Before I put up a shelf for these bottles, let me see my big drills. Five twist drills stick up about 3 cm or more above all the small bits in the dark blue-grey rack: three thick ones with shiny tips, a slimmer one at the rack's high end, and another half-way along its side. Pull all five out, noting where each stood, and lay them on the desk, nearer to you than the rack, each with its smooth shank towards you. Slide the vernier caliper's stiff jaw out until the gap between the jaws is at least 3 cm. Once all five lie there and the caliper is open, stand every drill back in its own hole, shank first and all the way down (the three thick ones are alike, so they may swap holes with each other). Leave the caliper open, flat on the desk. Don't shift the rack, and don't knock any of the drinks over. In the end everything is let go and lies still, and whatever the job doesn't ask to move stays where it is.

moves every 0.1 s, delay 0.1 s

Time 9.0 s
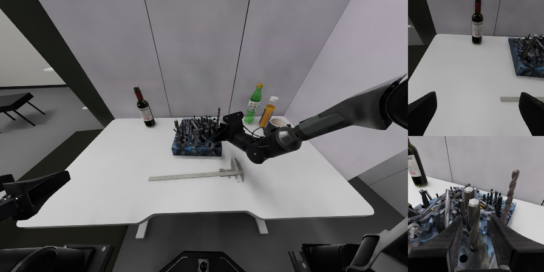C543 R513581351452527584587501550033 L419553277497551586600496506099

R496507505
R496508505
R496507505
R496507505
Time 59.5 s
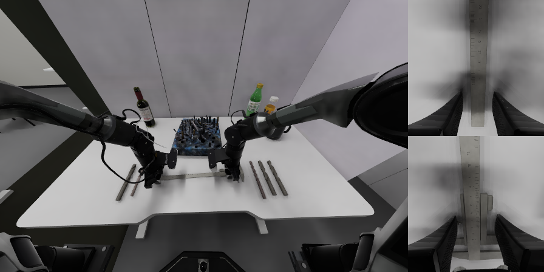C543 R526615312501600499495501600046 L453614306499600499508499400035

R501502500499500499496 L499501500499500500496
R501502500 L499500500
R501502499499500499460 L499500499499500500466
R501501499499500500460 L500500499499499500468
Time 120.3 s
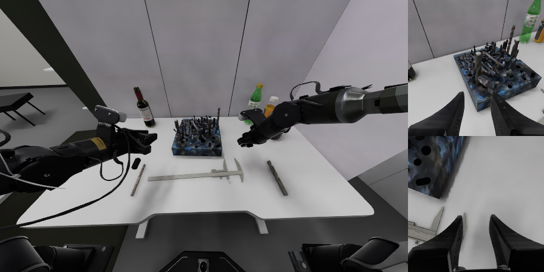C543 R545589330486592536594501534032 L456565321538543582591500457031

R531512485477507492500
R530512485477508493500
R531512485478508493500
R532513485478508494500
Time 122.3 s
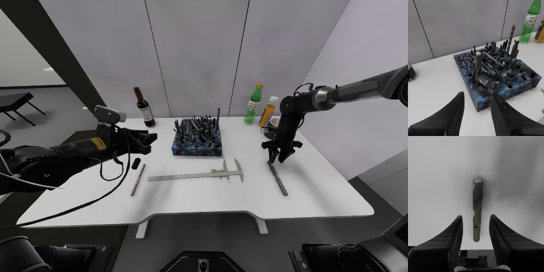C543 R574601317500596473600501504032 L456565321538543582591500457031

R502499498
R502499498
R502500499
hold
hold
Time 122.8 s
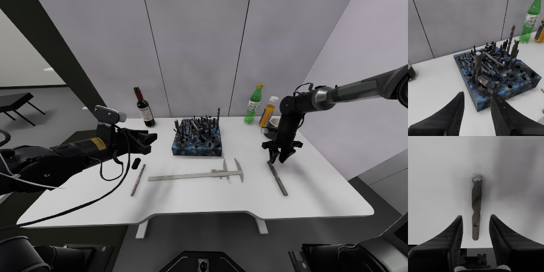C543 R574601317501596471600500504032 L456565321538543582591500457031

hold
hold
R501511501
R501519502500501500500
R501524503
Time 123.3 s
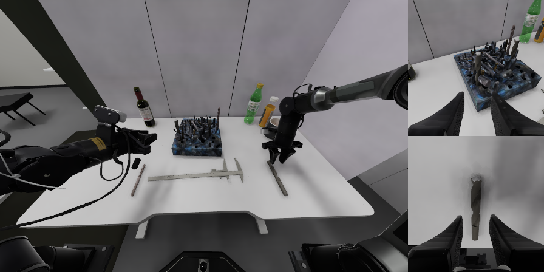C543 R574603317501595470600500504032 L456565321538543582591500457031

R501523502
R500520500
R500517499
R500514499
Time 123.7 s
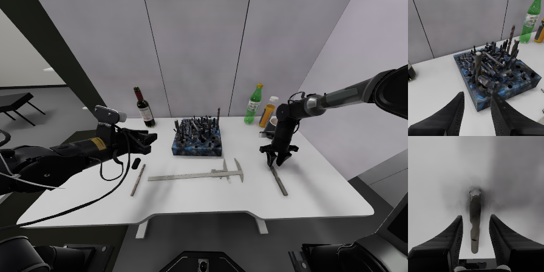C543 R575609318501596471600500503032 L456565321538543582591500457031

R500513499
R500512499
R500512498
R500511498
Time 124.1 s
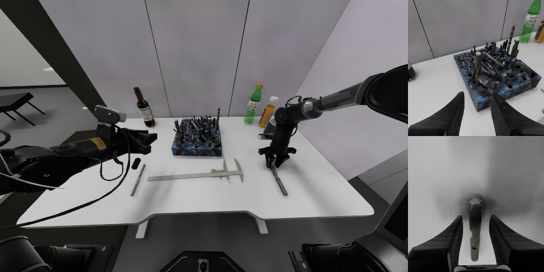C543 R575613318501596471600500503032 L456565321538543582591500457031

R500508498
R499506498
R499504498
R499503498
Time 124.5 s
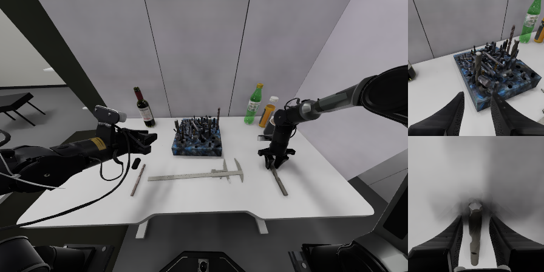C543 R575614318501596471600500503032 L456565321538543582591500457031

R499503498
R500503498
R500503498
R500503497
R500502497
R500502497
R500502497
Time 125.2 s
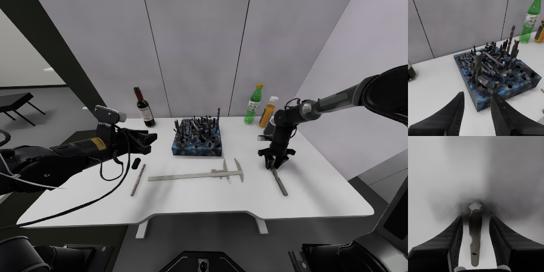C543 R575614318501596472600500503032 L456565321538543582591500457031

R500502497
R500502497499500500468
R500502497499500500468
R500502498499500500483
R500502498499500500486
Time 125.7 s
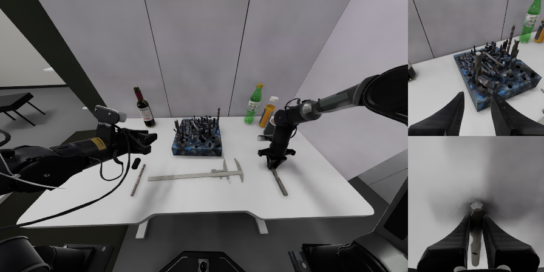C543 R574614318501596472600500503016 L456565321538543582591500457031

R500502498499500500486
R500502499499500500486
R499491499500500500490
R499480500501500500490
R493462505509499500490
R487444510517498500490
R480437515522497501490
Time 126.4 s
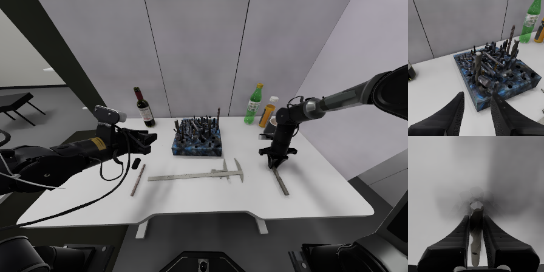C543 R574607318501598478600500503016 L456565321538543582591500457031

R475440518524496502490
R473447520525495503490
R471452522525495504490
R469455524526495505490
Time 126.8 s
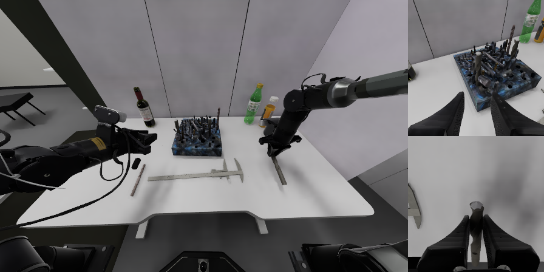C543 R567592323501600502600499508016 L456565321538543582591500457031

R467456525526495506490
R466457526526495507490
R465458527526495508490
R463459527527495509490
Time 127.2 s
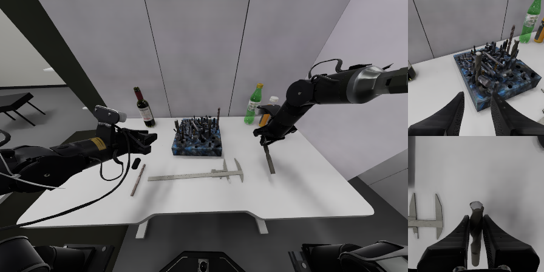C543 R557583330495596526599501514016 L456565321538543582591500457031

R462458527527495510490
R461458528527496511490
R461458529527496512490
R472465521520497510490
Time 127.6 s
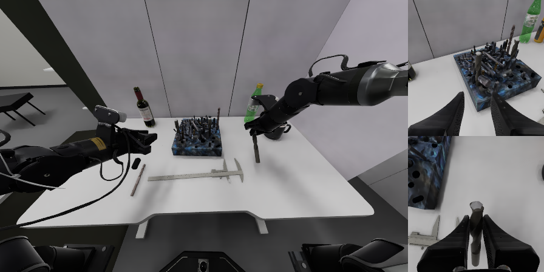C543 R546576337485587547598505520016 L456565321538543582591500457031

R471465521520497510490
R467463523521496511490
R471465520519497510490
R469464523520497510490
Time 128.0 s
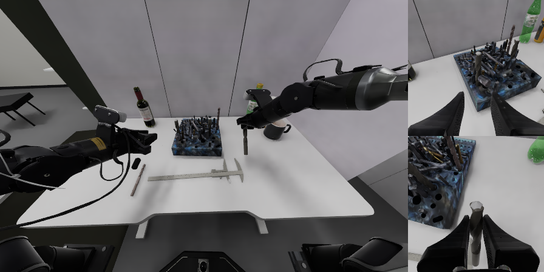C543 R538571342477576560596510525016 L456565321538543582591500457031

R466465525520497511490
R469468522518497510490
R467468524518496510490
R463468526519496511490
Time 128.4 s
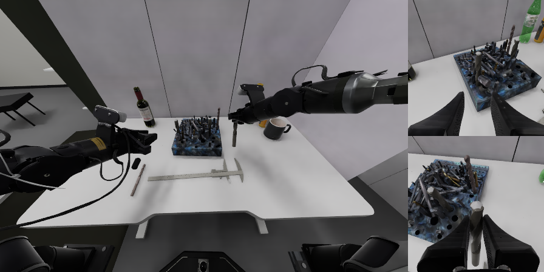C543 R530568348469566569595514529016 L456565321538543582591500457031

R463468525519496511490
R465470525518496511490
R469473523516497510490
R472475521514498509490
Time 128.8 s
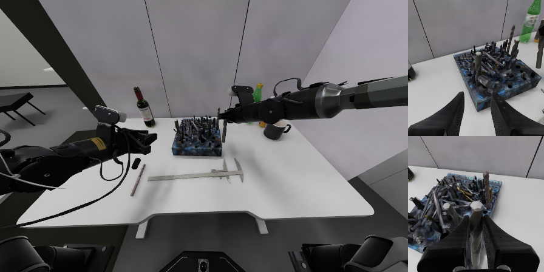C543 R521570354462555574592517535016 L456565321538543582591500457031

R479474517512498507490
R485476514510499506490
R489477512509499505490
R490478510509499505490
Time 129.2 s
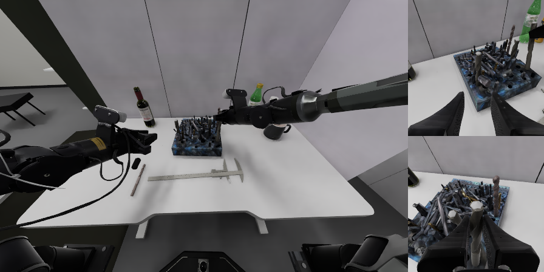C543 R517572356460552575591518536016 L456565321538543582591500457031

R491479510508499504490
R492481509508500504490
R493484507507500503490
R493487507506499502490
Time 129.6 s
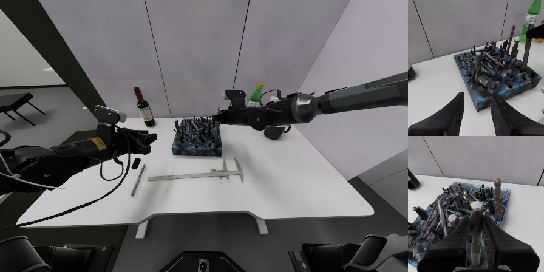C543 R516572358459549577591519536016 L456565321538543582591500457031

R493488505505499502490
R494488504504499502490
R495488503504499501490
R495488503504499501490
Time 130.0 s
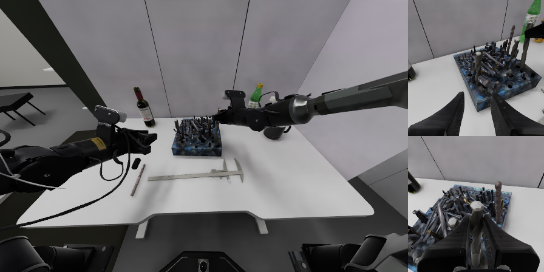C543 R516572358459548578591520536016 L456565321538543582591500457031

R495488503503499501490
R495488503503499501490
R495488502503499501490
R496489502503499501490
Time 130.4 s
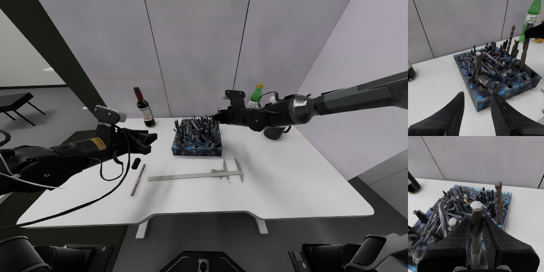C543 R515572358458547578591520537016 L456565321538543582591500457031

R497489503503500501490
R498490503
R499491503
R500493502
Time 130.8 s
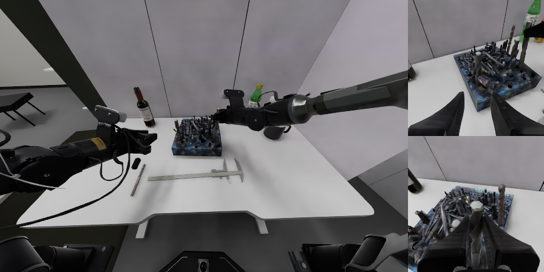C543 R514571359458546578591519538016 L456565321538543582591500457031

R500495501
R501496501
R500496500
R500497500
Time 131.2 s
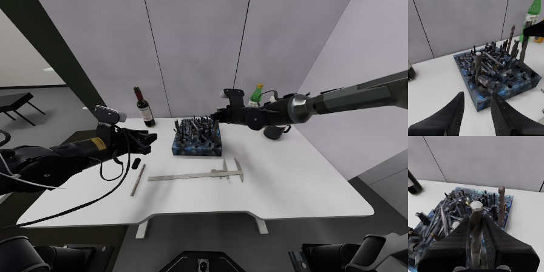C543 R514571359458546578591519537016 L456565321538543582591500457031

R500497500
R500498500
hold
hold
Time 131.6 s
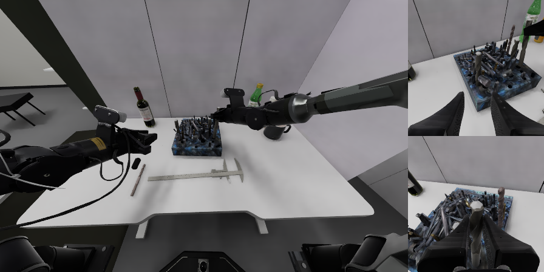C543 R514570359458545579591519537016 L456565321538543582591500457031

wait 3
R501502499501500501490
R502504498503500502490
R502506498
R502509498
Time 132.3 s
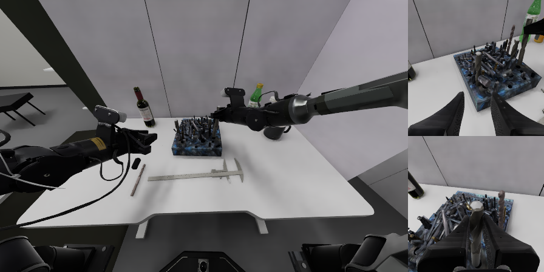C543 R514569359457541580590519538016 L456565321538543582591500457031

R502511499
R502514499
R502516498
R502517498497500499490
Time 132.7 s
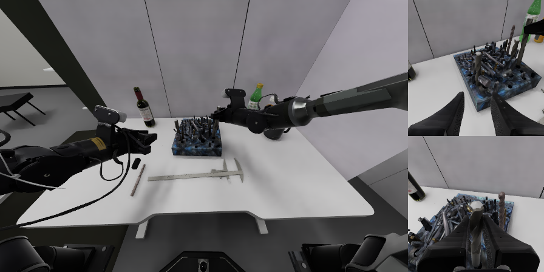C543 R514569359457540581590519539016 L456565321538543582591500457031

R502517499497500499490
R502516499
R502515499
R502514498499500499490
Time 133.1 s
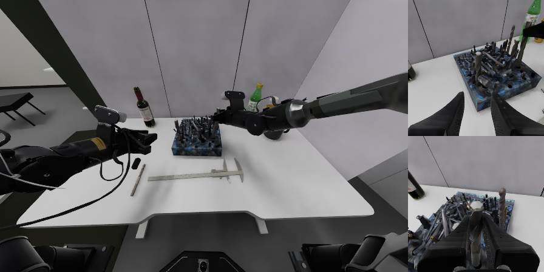C543 R514571359457540581590519539016 L456565321538543582591500457031

R501514497500499498490
R501514496501499497490
R500514495503498497490
R499514493504497496490
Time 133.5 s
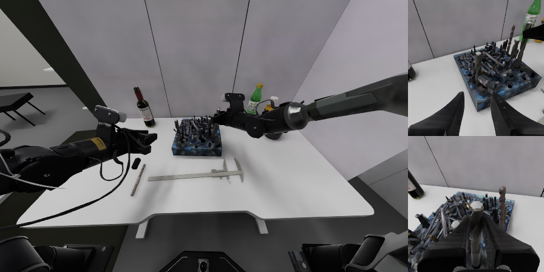C543 R514572358456538581590517540016 L456565321538543582591500457031

R498514493505496496490
R498514492505496495490
R497514492506496495490
R496514492507496494490
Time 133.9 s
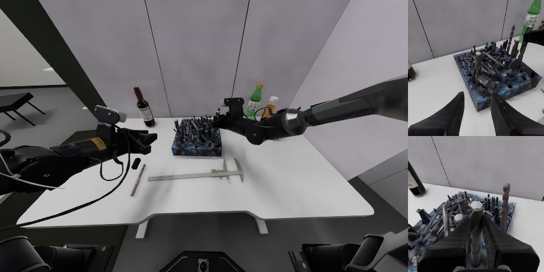C543 R513574356454534582589512545016 L456565321538543582591500457031

R496516492507496494490
R497518493506497495490
R499516495503498497490
R500516496501499498490
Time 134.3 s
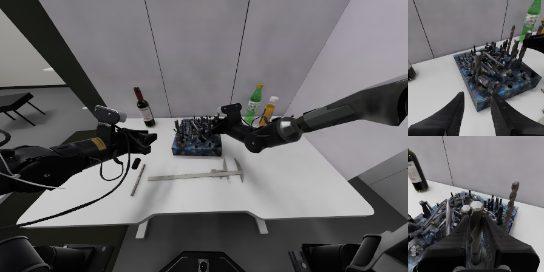C543 R511577354452529583587504549016 L456565321538543582591500457031

R501515497501499498490
R501516497
R500517497
R501517498500499498490
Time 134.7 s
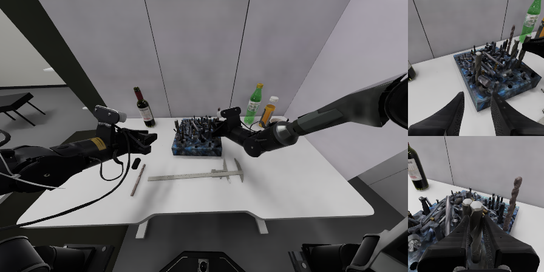C543 R511579354451528583587503550016 L456565321538543582591500457031

R501515498
R501512498
R501509498
R502508498
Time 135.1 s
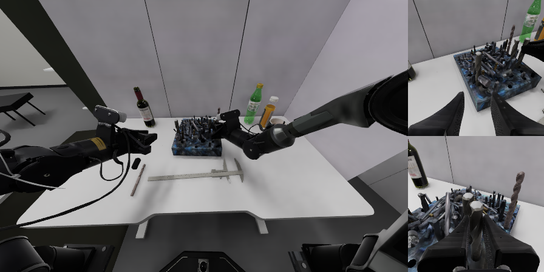C543 R511581354451527583586502550016 L456565321538543582591500457031

R502508498
R502508498
R501507498
R501506498
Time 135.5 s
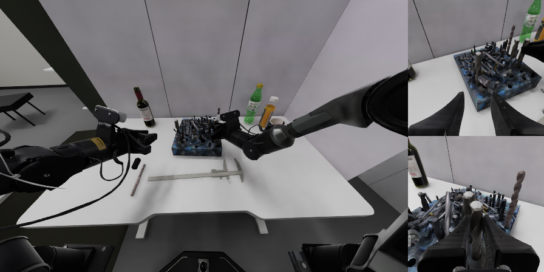C543 R511582353451528583586502551016 L456565321538543582591500457031

R501504499
R500502499
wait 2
R500501500500500499518
R501502500500500499518
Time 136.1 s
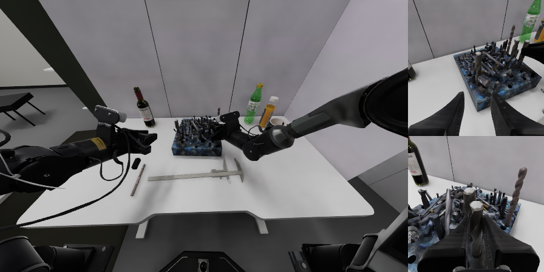C543 R511582353451528582586501551019 L456565321538543582591500457031

R500502500499500500513
R501503499
R501503499
R501503500
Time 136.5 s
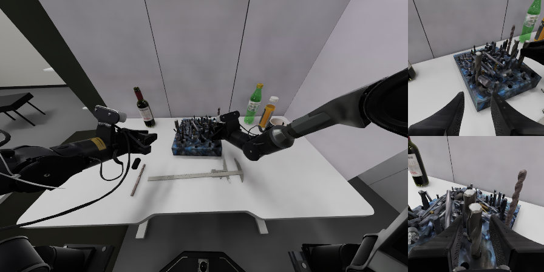C543 R511582353451527583586501551032 L456565321538543582591500457031

R501503500
R503501495 L495506500494499502500
R506499491 L490513499489497503500
R509496487 L485518499483495505500
R510494484 L483519499480493505500
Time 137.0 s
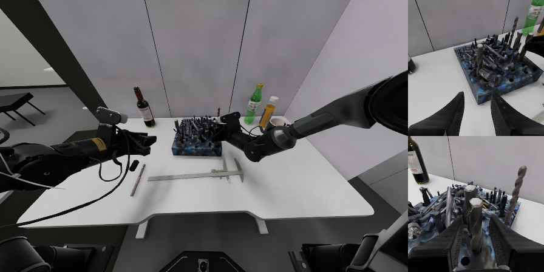C543 R512583351451529582586501551032 L453569320535553577591498460031

R511492484500501500500 L483520499478493505500
R511490483 L483522499476493506500
R511489483500501499500 L485523498475493505500
R511490483499501498500 L486522498475493505500
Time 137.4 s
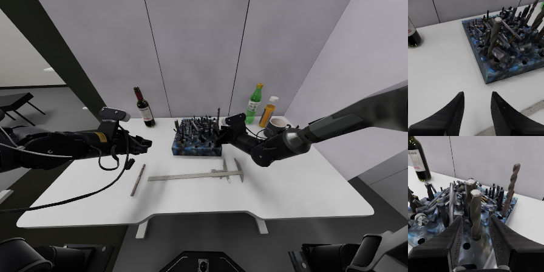C543 R516580345451530582586501551032 L447575320525572564595496468031

R511491483498501497500 L486522497475493505500
R511493483497501497500 L486522497475492505500
R511494482496501497500 L487522497475493505500
R510494482496501497500 L487521497475493505500
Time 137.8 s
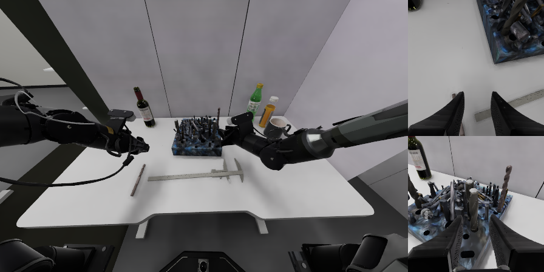C543 R520577340453533582586500550032 L443582319516588544597493477031

R510494481496501497500 L486521497475493505500
R510494481496500497500 L486521496475492505500
R510494481496500497500 L486522496475492505500
R510493482496500497500 L487522496475492505500
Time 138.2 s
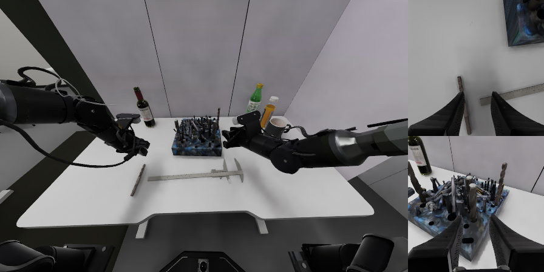C543 R523574334454538580587500550032 L439589318508598519599494487031

R510494482496500497500 L487522496476493504500
R509495484496500498500 L487520496478493504500
R506496487497500498500 L489517496482495503500
R505497490 L492514496486495503500
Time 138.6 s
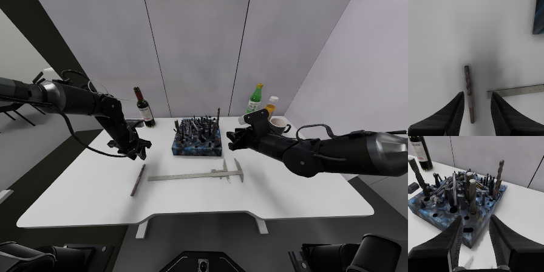C543 R526571329455542579587499550032 L435595318504600496600496496032

R504498492 L493511496488496502500
R503498492498500499500 L494510497490497502500
R503498493 L494509498491497502500
R503498493 L494509498491497502500
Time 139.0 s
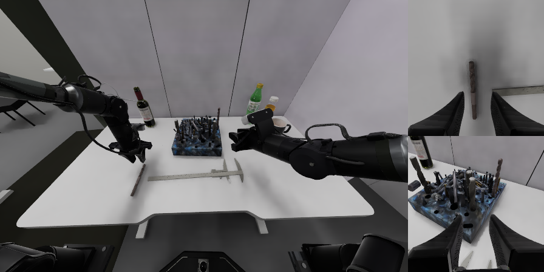C543 R527570327456543579587499549032 L434599317502599486600498500032

R502498494 L494509498492497502500
R502499494 L494507498493498501500
R501500496 L496505498495499501500
R500501497 L498502498496499501500
